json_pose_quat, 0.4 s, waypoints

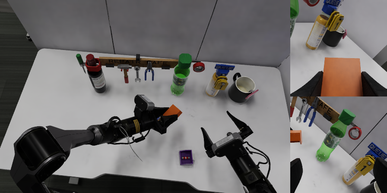R 276 -198 259, 88 43 -22, 48 -73 48, 86. L 323 -56 185, 49 -83 -26, -68 -56 48, 46. Camera -4 -7 938, 46 5 -89, 12 -99 0
{"right": {"position": [0.276, -0.198, 0.259], "rotation": [0.019, 0.691, 0.366, 0.624], "gripper": 0.086}, "left": {"position": [0.323, -0.056, 0.185], "rotation": [0.426, 0.769, -0.202, 0.432], "gripper": 0.046}}

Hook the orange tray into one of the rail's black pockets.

{"right": {"position": [0.254, -0.130, 0.215], "rotation": [-0.100, 0.621, 0.461, 0.626]}, "left": {"position": [0.297, -0.055, 0.203], "rotation": [0.516, 0.723, -0.151, 0.433], "gripper": 0.034}}
